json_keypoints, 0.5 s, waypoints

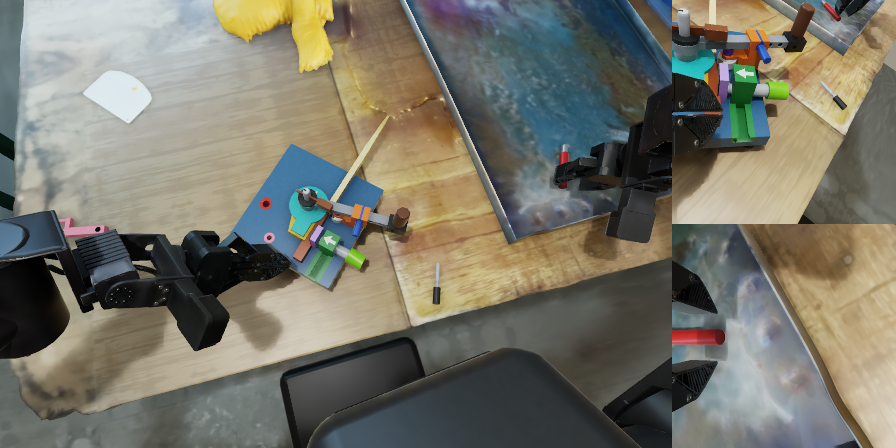R 357 -494 41, 24 -12 -96, 47 88 0, 43. L 320 95 119, 3 -69 -73, -60 57 -56, 2. Camera 170 38 709, 31 -8 -95, -25 -97 0
{"right": {"points": [328.1, -479.8, 156.6, 341.9, -522.2, 40.8, 371.2, -466.5, 41.0]}, "left": {"points": [316.1, 177.0, 205.9, 313.6, 101.0, 112.4, 326.6, 88.6, 124.7]}}

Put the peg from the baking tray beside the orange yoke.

{"right": {"points": [333.4, -482.5, 135.3, 347.6, -524.8, 19.6, 376.5, -469.7, 19.8]}, "left": {"points": [315.8, 176.9, 206.0, 313.5, 100.9, 112.5, 326.6, 88.5, 124.8]}}
